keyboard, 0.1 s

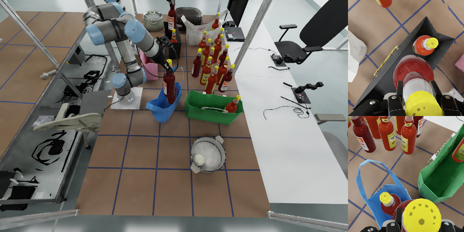R -22 565 652, 44 86 26, 51 0 -86, 37. L -9 554 1459, 13 99 -12, -67 0 -74, 37. Camera 1007, 1 86 50, 100 -1 0

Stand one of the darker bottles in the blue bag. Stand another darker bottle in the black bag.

R> f1 x37 L> x36
